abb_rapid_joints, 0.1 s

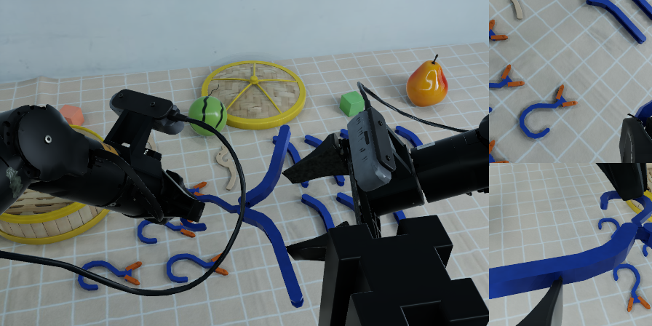R joints 23 73 -46 72 50 -100, 225 -38 224, 19 86 -47, 98 -19 4, 98. L joints -27 73 -59 -26 48 24, 265 87 214, 33 -53 -78, -67 -71 19, 6. Camera -111 76 647, 70 -11 -71, -16 -99 0
T_ROB_R: MoveAbsJ [22.8,73.3,-45.6,72.2,50.0,-100.4], vmax, fine, tool0;
T_ROB_R: g_MoveTo 98.5;
T_ROB_L: MoveAbsJ [-27.0,73.1,-59.5,-25.6,48.4,24.1], vmax, fine, tool0;
T_ROB_L: g_MoveTo 6.3;

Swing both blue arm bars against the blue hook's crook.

T_ROB_R: MoveAbsJ [31.2,79.4,-49.2,77.5,41.5,-101.1], vmax, fine, tool0;
T_ROB_R: g_MoveTo 99.8;
T_ROB_L: MoveAbsJ [-27.0,73.1,-58.6,-25.7,47.2,24.4], vmax, fine, tool0;
T_ROB_L: g_MoveTo 0.0;
